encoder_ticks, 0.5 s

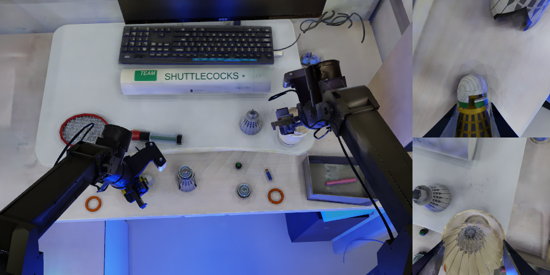R joints 10 96 85 -52 -1 -2, 409 -221 162, 41 9 -91, 21 -98 0, 62. L joints -17 99 61 -39 8 41, 319 166 23, 12 -22 -97, -87 -50 1, 35. Camera 14 5 909, 43 -2 -90, -5 -100 -1
2161,3142,3021,1460,2037,2025,62,1859,3171,2744,1606,2144,2520,35

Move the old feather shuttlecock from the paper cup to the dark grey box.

2161,3142,3020,1461,2036,2025,56,1859,3171,2744,1606,2144,2520,0
